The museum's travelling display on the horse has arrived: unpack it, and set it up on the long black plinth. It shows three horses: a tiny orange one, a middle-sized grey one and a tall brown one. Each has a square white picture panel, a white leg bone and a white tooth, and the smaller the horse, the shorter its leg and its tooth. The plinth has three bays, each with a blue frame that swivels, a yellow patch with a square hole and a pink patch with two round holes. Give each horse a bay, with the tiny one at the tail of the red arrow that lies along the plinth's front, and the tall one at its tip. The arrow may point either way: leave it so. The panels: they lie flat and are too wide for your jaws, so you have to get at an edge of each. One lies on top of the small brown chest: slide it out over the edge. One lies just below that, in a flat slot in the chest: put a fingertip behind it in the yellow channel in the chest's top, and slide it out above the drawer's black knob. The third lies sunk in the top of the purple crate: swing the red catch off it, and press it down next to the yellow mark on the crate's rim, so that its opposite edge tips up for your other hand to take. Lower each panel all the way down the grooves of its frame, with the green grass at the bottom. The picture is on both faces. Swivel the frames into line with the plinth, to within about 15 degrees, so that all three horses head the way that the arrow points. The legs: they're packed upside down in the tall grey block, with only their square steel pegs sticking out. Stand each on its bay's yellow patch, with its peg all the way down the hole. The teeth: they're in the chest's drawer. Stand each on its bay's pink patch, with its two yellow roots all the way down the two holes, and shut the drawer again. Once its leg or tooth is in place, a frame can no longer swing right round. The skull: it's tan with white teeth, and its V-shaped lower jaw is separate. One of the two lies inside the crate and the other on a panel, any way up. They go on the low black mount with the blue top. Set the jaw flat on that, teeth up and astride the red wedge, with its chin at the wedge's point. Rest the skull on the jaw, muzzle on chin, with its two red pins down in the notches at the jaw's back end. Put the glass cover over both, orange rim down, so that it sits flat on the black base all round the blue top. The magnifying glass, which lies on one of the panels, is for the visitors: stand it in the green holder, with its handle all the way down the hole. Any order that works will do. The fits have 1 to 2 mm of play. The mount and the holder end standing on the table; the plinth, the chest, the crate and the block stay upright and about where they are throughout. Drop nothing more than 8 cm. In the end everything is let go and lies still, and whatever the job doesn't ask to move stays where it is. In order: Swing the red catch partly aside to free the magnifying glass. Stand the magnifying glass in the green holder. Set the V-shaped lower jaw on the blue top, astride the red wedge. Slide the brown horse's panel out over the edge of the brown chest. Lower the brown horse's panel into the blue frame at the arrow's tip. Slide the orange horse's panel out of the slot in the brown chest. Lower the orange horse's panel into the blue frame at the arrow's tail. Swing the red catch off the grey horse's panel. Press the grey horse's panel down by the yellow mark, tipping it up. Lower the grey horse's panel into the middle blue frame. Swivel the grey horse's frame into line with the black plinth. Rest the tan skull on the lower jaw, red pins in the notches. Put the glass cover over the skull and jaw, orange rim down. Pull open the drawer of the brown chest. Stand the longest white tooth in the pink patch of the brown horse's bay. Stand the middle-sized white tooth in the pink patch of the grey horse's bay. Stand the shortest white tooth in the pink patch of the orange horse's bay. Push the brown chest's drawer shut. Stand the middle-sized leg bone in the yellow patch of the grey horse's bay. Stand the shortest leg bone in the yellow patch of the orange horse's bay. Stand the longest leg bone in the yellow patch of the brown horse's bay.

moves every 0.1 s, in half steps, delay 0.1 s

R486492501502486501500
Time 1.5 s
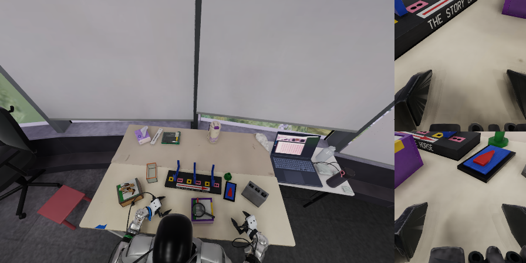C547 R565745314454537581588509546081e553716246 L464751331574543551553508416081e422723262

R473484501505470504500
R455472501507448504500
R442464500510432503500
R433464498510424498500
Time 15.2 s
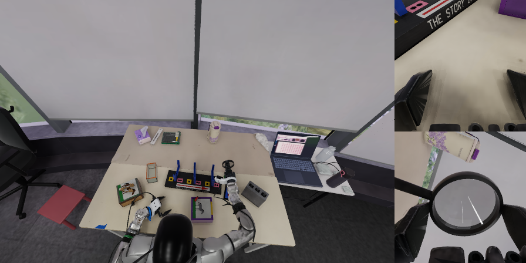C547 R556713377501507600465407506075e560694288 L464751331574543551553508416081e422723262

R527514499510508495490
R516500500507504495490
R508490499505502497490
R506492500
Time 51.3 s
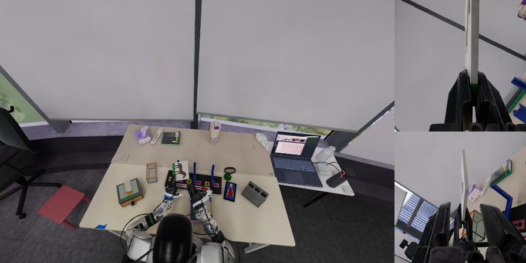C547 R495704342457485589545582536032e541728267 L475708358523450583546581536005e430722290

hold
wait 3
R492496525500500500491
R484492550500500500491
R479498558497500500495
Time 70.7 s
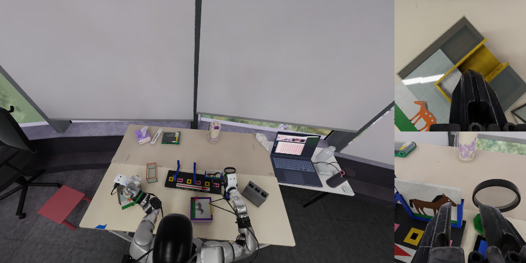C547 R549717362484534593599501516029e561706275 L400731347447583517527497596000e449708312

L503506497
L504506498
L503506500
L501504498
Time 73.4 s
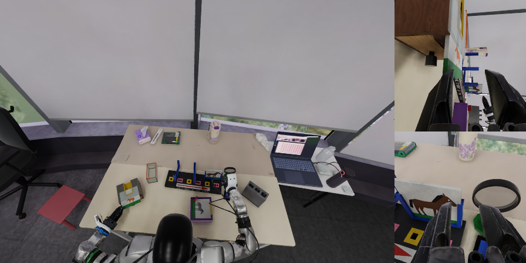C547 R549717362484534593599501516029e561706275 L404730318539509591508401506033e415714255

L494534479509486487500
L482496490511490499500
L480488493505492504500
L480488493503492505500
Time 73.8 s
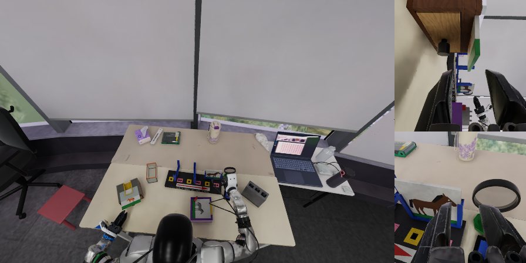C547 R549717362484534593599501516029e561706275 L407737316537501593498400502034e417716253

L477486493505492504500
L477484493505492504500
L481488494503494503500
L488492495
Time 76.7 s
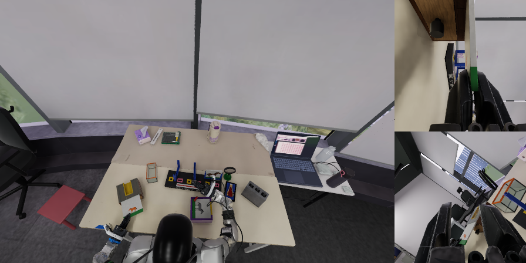C547 R498707346413470540499581558029e547719285 L414736313532500595500400500005e426719244

R491496495500494503500 L509498489e500492487
R491496495500494503500 L521486500509508502496e499494492
R491498495 L539476504514512502496
R493498496 L566460515525522505496
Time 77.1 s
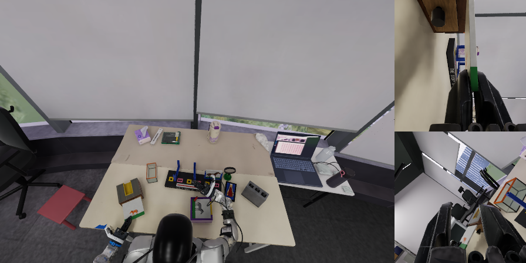C547 R498707346413470539498581558029e547718285 L417736310534501594501400501005e428718241

R495496496 L586454523530526507496
R497498497 L597450538533530510496
L600450546533530510496
L599454553532528512496
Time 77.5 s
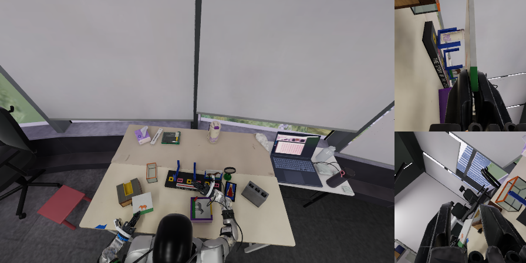C547 R497707346412469537496581558029e546718286 L432727315549486586505402481005e431722244

L601456557531528510496
L601456560528526508496
L603456561525526508496
L604458563525524508496
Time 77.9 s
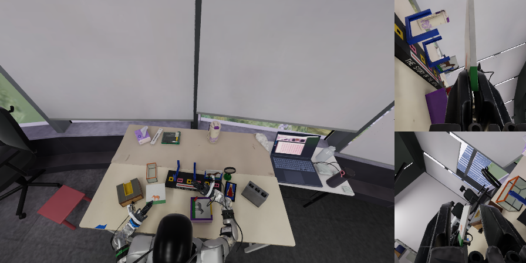C547 R497707346412469537496581558029e546718286 L448719326563475573507408462005e434727254

L606456564525524508496
L606458561522522505496
L605458558519520506496
L587468545515516505496
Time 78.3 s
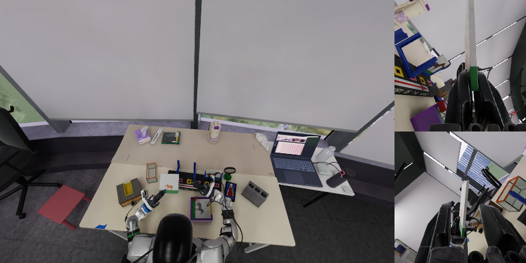C547 R497707346412469537496581558029e546718286 L466711338573468560506415448005e437731268

L572474533513514503496
L544486516507510501496
L527490505506508500496
L517492499503506500496
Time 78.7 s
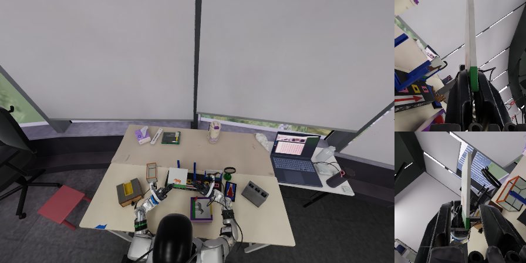C547 R497707346412469537496581558029e546718286 L475708344577468555505417444005e440731277

L515488497504504498496
L514486496504504498496
L515486495505506497496
L512488495504506498496
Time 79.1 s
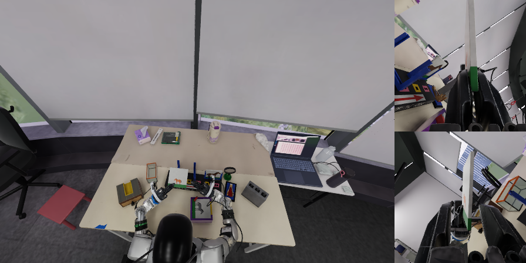C547 R497707346412469537496581558029e546718286 L475708344578468555505417444005e440731277

L508492497
L504496498
hold
hold
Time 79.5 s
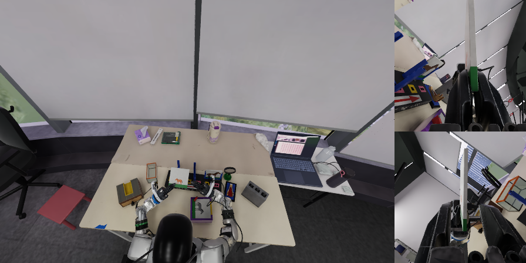C547 R497707346412469537496581558029e546718286 L476707344578467552504418443005e440731278

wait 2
R478492510499502502494
R459486520497502503493
R452482522
R458484522
R474494515
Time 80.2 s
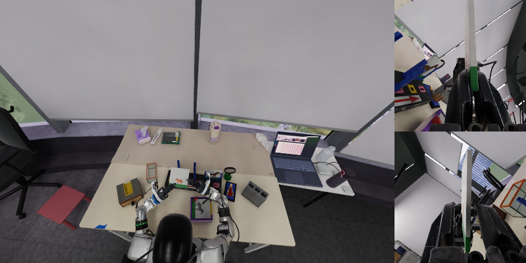C547 R490704349413468537495581558023e543719289 L477707343578467552504418443005e440731278

R489500507
R499502502498502499477
R499500502500500500477
R500500500500500500490
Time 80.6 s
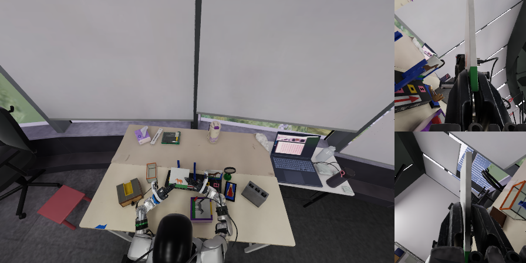C547 R488703350413469538496581558007e541719290 L477707343578467552504418443005e440731278

hold
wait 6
L500500500500500500515
L500500500500500500515
L500500500500500500511
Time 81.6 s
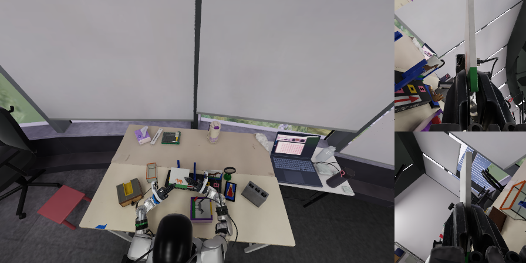C547 R488703350413469538496582558005e541719290 L477707343579467552504418443013e440731278

hold
hold
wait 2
L478510486
L457520471
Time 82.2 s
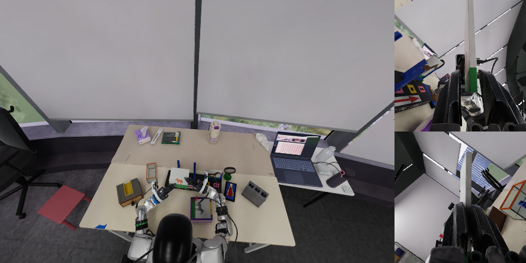C547 R488703350413469538496582558005e541719290 L477707343578467552504418442019e440731278

L442526464
L442522464
R500504484504492495496 L451506477502508510500
R502508470506484490496 L460492492503518521500
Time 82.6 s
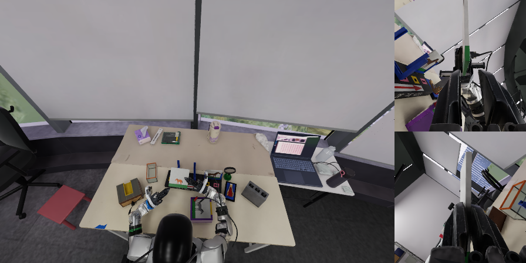C547 R488703350413469538496581558005e542719290 L468710337579466551503419442019e433729273

R500518445511470481496 L463476500506534534507
R497524429515462476496 L463466500508544541507
R496522436515464476496 L480476502504540538509
R494518448513470482496 L499490504500532531506
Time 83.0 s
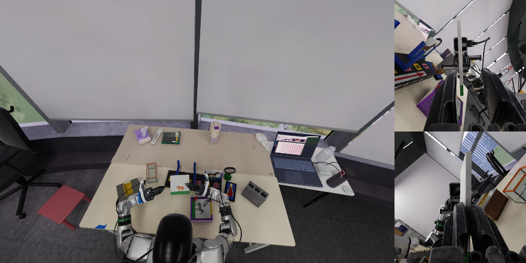C547 R489706341405477521495578563005e546716289 L463705336594482529506424435027e421720282

R496510471506484490496 L503500505499516517500
R498504487502494494496 L496504505498504509500
L492506503
L490502505
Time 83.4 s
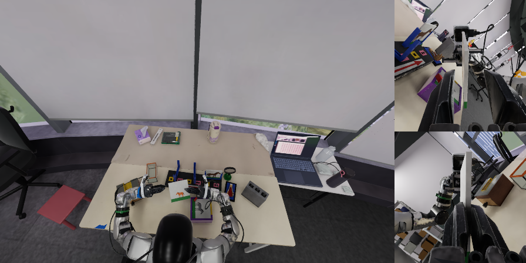C547 R489708335402482511493576565005e548714289 L464704336598491517505424435031e417713288

L489502507
L489500507500494503500
L492500506
L493500505
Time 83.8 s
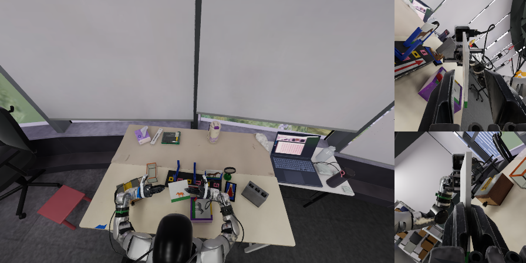C547 R488708335402482511493576565005e548714289 L463704336598492518506424435031e417713288

hold
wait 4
L525498505500500500492
L549496510498500499492
L563490509
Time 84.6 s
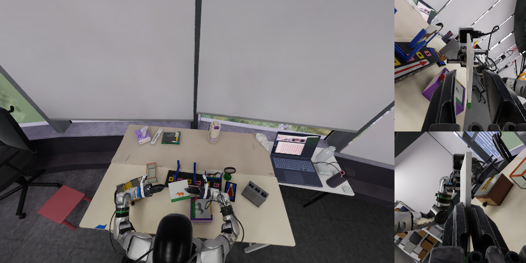C547 R489708335402482511493576565005e548714289 L465704338598493520508424435026e418714288

L560490507
L538494501
L518494497e499496504
L508496497502504501477e492492501
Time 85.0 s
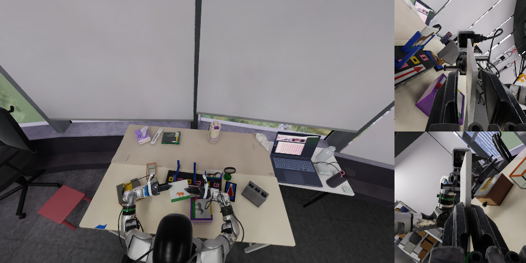C547 R489708335402482511493576565005e548714289 L473704339598493520508424436023e423717292

L508496497501504498477
L508498497500502497491
L507500498
L504500498
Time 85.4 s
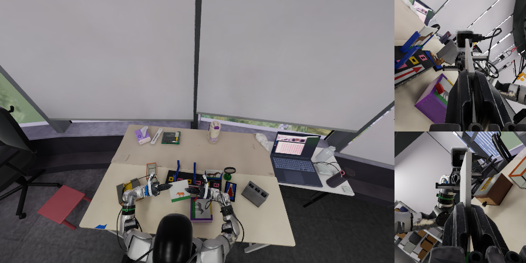C547 R489708336402483511494576565005e548714289 L473703339598493520507424435005e422716291

L504500498
hold
hold
hold
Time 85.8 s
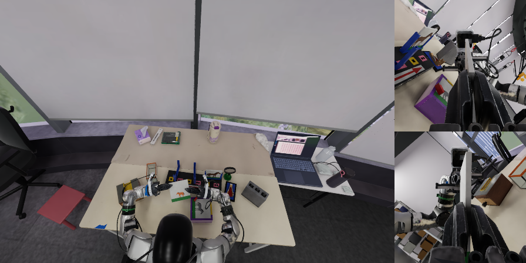C547 R489708336402482511494576565005e548714289 L473703339598492520507424435005e422716291

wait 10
R497502497500498500515
R497502497500498500515
R498500499500498500511
R501502498 L497496500
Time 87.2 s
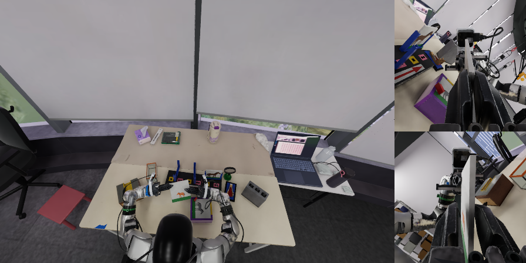C547 R488708336402482510493575565017e548714289 L474704339598493519507424435005e423717291

L497496500
L497496500
L497496500
R527506496
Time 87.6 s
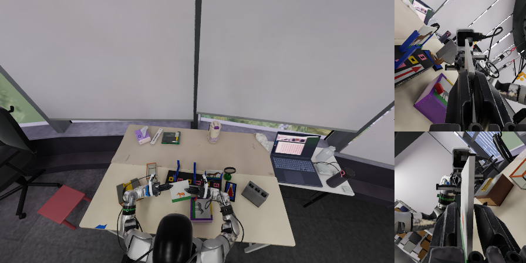C547 R488708336402482510493575565018e548714290 L474704339598493519507424435005e423717291

R552512494
R566514493
R565512495
R541506498 L492498509505488510496
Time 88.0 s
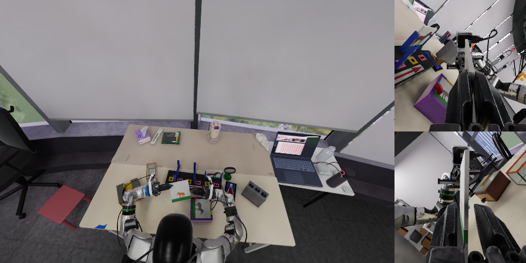C547 R497709334402483510493576565018e551712287 L474703339598493519507424435005e422716291

R520504501 L484496518511476518496
R504502501 L473490532519458530496e483496480
R504502501 L465486541526444538496e484498479
L475478547530436542496
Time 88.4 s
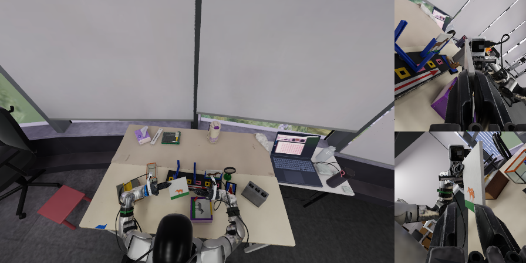C547 R500710334402482510493576565018e553711287 L470703343593504536529431433005e422716290

L487474549532434543496
L500476555531432544496
L508474559531432544496
L515480565529436543496
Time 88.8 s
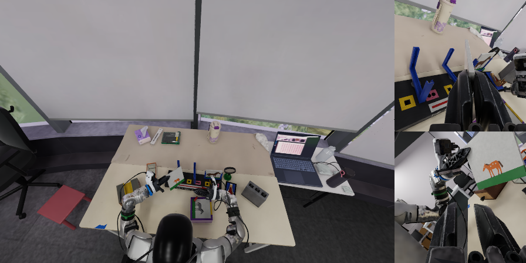C547 R501710334402482510493576565018e553711286 L469699352568517571570458442005e424717291

L516486574526436543496
L511492586525438542496
L510494590523440541496
L502514572517454530496
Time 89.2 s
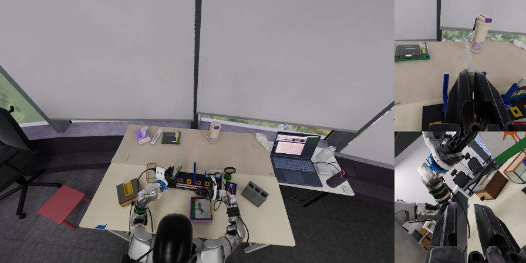C547 R501710334402482510493576565018e553711286 L472695365535515592593486467005e433717301

L500530547512470520496
L496522523507484511496
L502506510506494505496
L502498504
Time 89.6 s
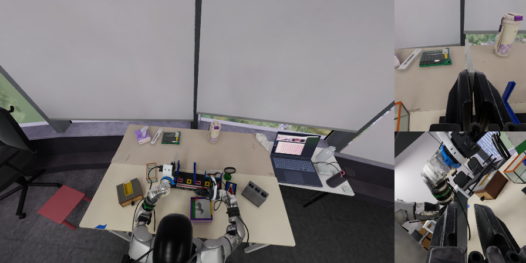C547 R501710334402482510493576565018e553711286 L472699373518514597598499482005e437716303

L502496501
hold
hold
hold
